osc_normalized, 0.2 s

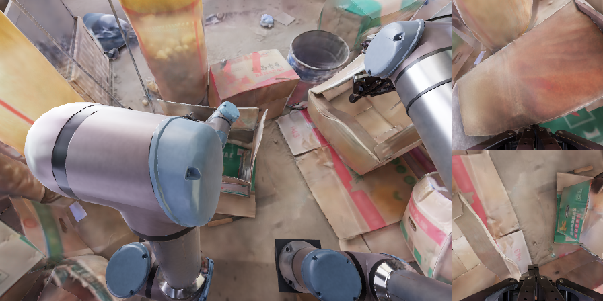R 472 -366 505, 14 14 -98, 3 99 15, 0. L 422 194 180, -19 61 -77, 83 -32 -46, 0. Camera 82 0 945, 42 3 -91, 3 -100 -1

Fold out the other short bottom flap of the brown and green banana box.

[0.000, 0.000, 0.000, 0.000, 0.000, 0.000, 1.00, -0.001, -0.001, 0.072, 0.000, 0.000, 0.000, 1.00]
